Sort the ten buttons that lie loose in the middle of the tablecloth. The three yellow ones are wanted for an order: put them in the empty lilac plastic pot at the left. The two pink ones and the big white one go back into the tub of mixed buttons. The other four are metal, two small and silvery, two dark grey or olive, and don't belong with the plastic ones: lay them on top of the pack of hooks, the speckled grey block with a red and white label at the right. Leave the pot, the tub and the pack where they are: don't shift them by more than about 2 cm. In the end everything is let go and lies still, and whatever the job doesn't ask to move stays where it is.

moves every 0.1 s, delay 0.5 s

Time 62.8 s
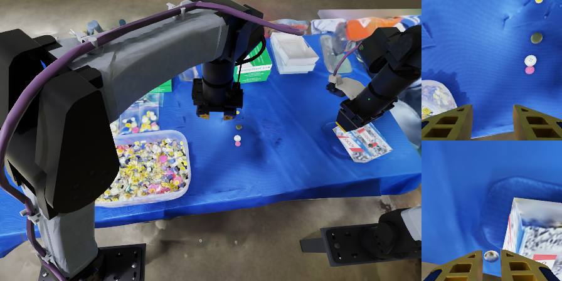C565 R591625320499600494590503543010 L508617321505600503600495493029

R514491497505497500491 L506529496499496505500
R516492497504497500491 L507530497499497504500
R514492498505497500491 L508533498500498504500
R511491500505497500491 L508533498500498504500
R508490500505497500491 L506530498500498504500
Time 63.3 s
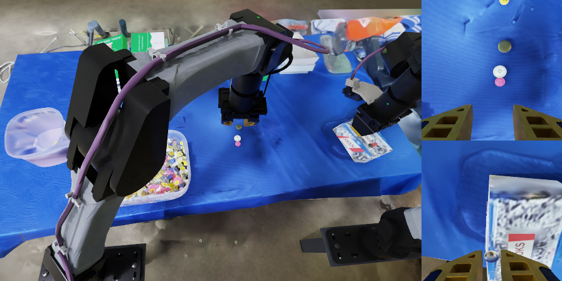C565 R599625317499600494591504542010 L518624321503600501600497496029

R506490501505497500491 L504530497500499504500
R504493501505497500491 L502530497500499504500
R503495501504497500491 L501531497500499504500
R503495502504498500491 L501531497500499504500
R504493503504498500491 L501529497500499504500
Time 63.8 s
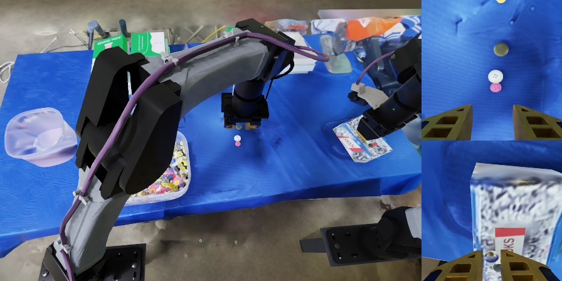C565 R603628316498600494591504541010 L520628321503600501600497498029

R504492502504498500491 L501527497499499504500
R503491501503498500491 L501525497499499504500
R503491500503498500491 L501523497499499504500
R503490500503498500491 L501522497500499504500
R503490500503498500491 L501521497500499504500
